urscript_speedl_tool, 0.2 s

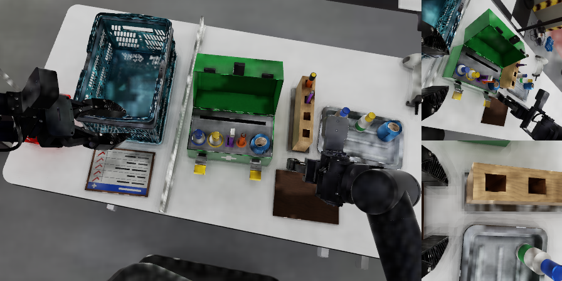R 266 899 246, 5 93 37, 99 0 -13, 69. L -183 652 262, 74 65 20, 26 0 -97, 45. Camera 913, 0 94 33, 100 0 0

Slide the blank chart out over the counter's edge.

speedl(in_tool([-0.034, 0.003, 0.000, 0.00, 0.00, 0.00]), a=5) # right
rq_move(75) # right
speedl(in_tool([0.000, 0.000, 0.000, 0.00, 0.00, 0.00]), a=5) # left
rq_move(138) # left
